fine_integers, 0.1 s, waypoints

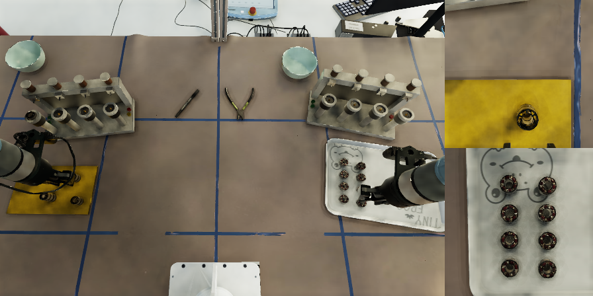R 292 -440 108, 0 0 -100, -19 -98 0, 39. L 353 464 67, 0 1 -100, -1 -100 -1, 39. Camera 186 -21 802, 35 0 -93, 0 -100 0
29223,-43954,10843,31236,-3017,-8,3871,35329,46376,6713,-31363,194,36,3934

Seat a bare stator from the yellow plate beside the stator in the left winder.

29201,-43909,10900,31239,-3076,4,3908,37929,46371,4713,-31372,220,58,3972
